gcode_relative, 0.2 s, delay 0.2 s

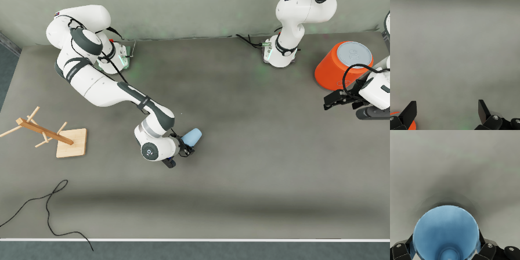R 540 -48 36, -33 31 -89, -69 -72 0, 78. L 542 489 440, -5 -2 -100, 0 -100 2, 89. Camera 820 42 1047, -33 -4 -94, 1 100 -5

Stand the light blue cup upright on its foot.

T1 G91 G1 X-1.4 Y1.2 Z15.5 A-5.6 B-6.4 C0.0 S38.0
